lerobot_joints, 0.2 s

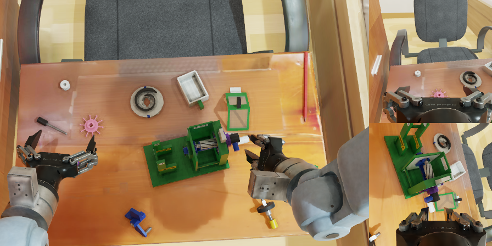R joints 28 59 -129 114 63 -12 49, 377 -147 89, 56 23 -80, 83 -19 52, 30. L joints 88 -81 -31 -114 -6 30 6, 408 210 131, 79 -13 -60, -15 -99 2, 104. Camera 102 -2 1099, 31 -2 -95, -5 -100 0
{"right_j1.pos": 28.4, "right_j2.pos": 59.3, "right_j3.pos": -129.1, "right_j4.pos": 113.5, "right_j5.pos": 63.0, "right_j6.pos": -11.8, "right_j7.pos": 49.5, "right_grip.pos": 29, "left_j1.pos": 87.6, "left_j2.pos": -80.6, "left_j3.pos": -31.0, "left_j4.pos": -114.3, "left_j5.pos": -6.4, "left_j6.pos": 29.7, "left_j7.pos": 5.9, "left_grip.pos": 100}

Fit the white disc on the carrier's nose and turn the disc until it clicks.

{"right_j1.pos": 26.4, "right_j2.pos": 60.5, "right_j3.pos": -134.0, "right_j4.pos": 110.7, "right_j5.pos": 53.9, "right_j6.pos": -10.8, "right_j7.pos": 52.9, "right_grip.pos": 30, "left_j1.pos": 87.6, "left_j2.pos": -80.6, "left_j3.pos": -31.0, "left_j4.pos": -114.3, "left_j5.pos": -6.4, "left_j6.pos": 29.7, "left_j7.pos": 5.9, "left_grip.pos": 100}
